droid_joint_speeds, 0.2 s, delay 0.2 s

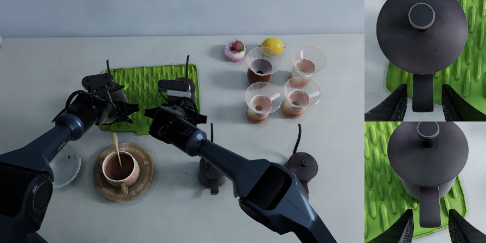R joints 52 139 -118 -34 60 73, 419 68 73, 57 -8 -82, -12 -99 1, 35. L joints -12 104 -63 15 32 -33, 407 257 74, 40 9 -91, 20 -98 0, 36. Camera -1 6 862, 44 6 -90, 5 -100 -4

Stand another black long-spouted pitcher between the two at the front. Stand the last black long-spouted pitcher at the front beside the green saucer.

[0.00, 0.03, -0.04, 0.01, 0.01, 0.00, 0.64, 0.00, 0.00, 0.00, 0.00, 0.00, 0.00, 0.64]
